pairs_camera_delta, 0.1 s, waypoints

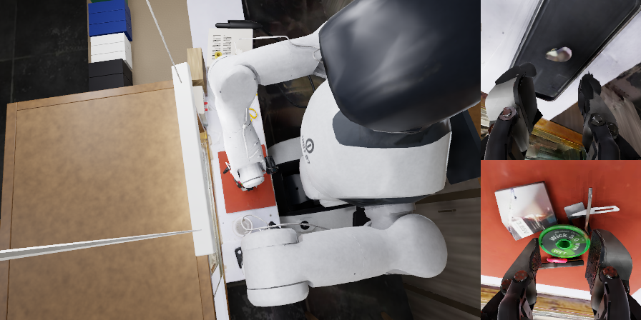R 22 85 1086, -2 20 98, 35 92 -19, 45. L 66 354 974, 0 24 97, 77 62 -15, 36. Camera 1094, 0 -24 -97

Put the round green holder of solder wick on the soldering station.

R: position x=+15 y=-12 z=-7 rotation rx=+0.5 ry=+0.1 rz=-0.2 grip=-45 | L: position x=+0 y=+0 z=+1 rotation rx=+0.0 ry=-0.1 rz=-0.3 grip=-1
